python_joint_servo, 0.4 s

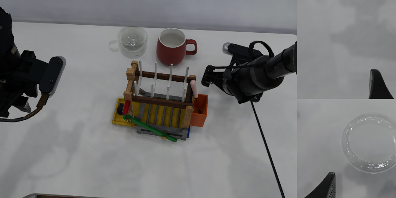R joints 18 138 -68 70 -20 -36, 469 -218 66, 58 -14 -80, -30 -95 -5, 99. L joints -10 104 -59 6 48 79, 310 254 188, 0 5 -100, -100 9 0, 29. Camera 8 -16 694, 54 3 -84, 5 -100 0
right.servo_j([0.313, 2.402, -1.188, 1.216, -0.357, -0.623])
right.gripper.move(0.099)
left.servo_j([-0.182, 1.821, -1.025, 0.100, 0.837, 1.381])
left.gripper.move(0.029)

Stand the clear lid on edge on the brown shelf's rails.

right.servo_j([0.321, 2.415, -1.209, 1.168, -0.414, -0.651])
right.gripper.move(0.100)
left.gripper.move(0.030)
